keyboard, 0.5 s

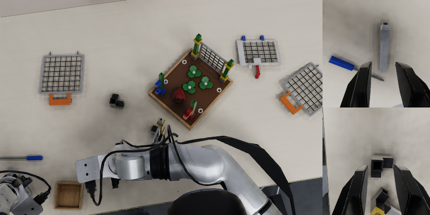R -120 872 101, -28 96 -4, -22 -2 97, 29. L -360 898 73, -19 95 23, -74 2 -68, 28. Camera 938, 0 96 29, 100 0 0

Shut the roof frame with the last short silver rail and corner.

R> d5 f3 s4 e1 l2 L> x1
